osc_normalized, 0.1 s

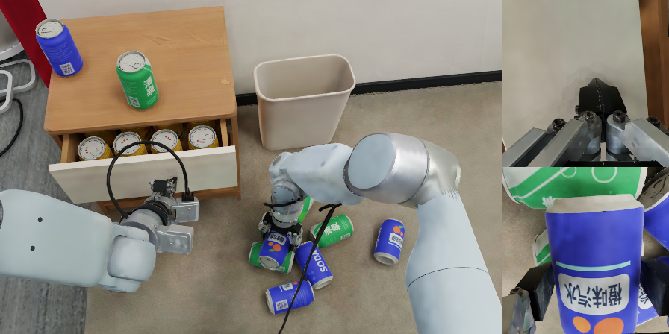R 483 -138 88, -15 10 -98, -56 -83 0, 65. L 570 81 354, 77 -25 -58, -56 17 -81, 0. Camera 86 1 1193, 50 -9 -86, -17 -98 0

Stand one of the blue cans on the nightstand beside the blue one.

[-0.002, -0.003, 0.083, 0.001, 0.004, -0.003, 0.53, 0.085, -0.005, 0.000, 0.000, 0.000, 0.000, 1.00]
